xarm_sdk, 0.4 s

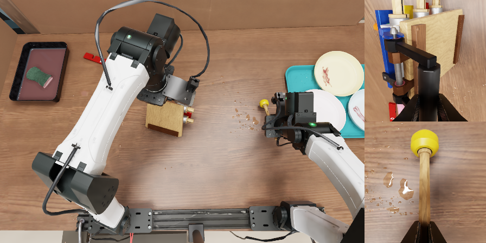R 298 -249 80, 42 0 -91, 1 -100 0, 9. L 338 107 236, 14 -2 -99, -94 30 -14, 16. Camera 63 38 795, 33 2 -95, -2 -100 -3
right.set_servo_cartesian([297.6, -249.5, 79.6, 179.8, -24.8, 0.6])
right.set_gripper_position(82)
left.set_servo_cartesian([338.4, 107.1, 236.2, -171.8, 1.4, -107.7])
left.set_gripper_position(147)

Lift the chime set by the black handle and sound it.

right.set_gripper_position(0)
left.set_servo_cartesian([381.5, 83.5, 245.2, -167.2, 0.2, -103.6])
left.set_gripper_position(0)
